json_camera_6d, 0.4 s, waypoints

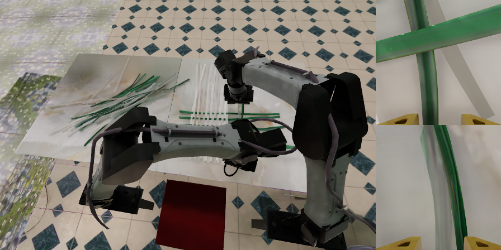R 205 -98 687, 32 19 93, 94 6 -34, 23. L 175 121 597, 21 32 92, 92 27 -30, 23. Camera 619, -7 -48 -88
{"right": {"position": [0.205, -0.098, 0.687], "rotation": [0.123, -0.979, 0.163, 0.940, 0.062, -0.336], "gripper": 0.023}, "left": {"position": [0.175, 0.121, 0.597], "rotation": [0.341, -0.910, 0.236, 0.917, 0.266, -0.299], "gripper": 0.023}}

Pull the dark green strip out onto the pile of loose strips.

{"right": {"position": [0.207, -0.097, 0.687], "rotation": [0.124, -0.978, 0.166, 0.938, 0.061, -0.341], "gripper": 0.022}, "left": {"position": [0.173, 0.122, 0.598], "rotation": [0.342, -0.909, 0.237, 0.917, 0.267, -0.297], "gripper": 0.021}}
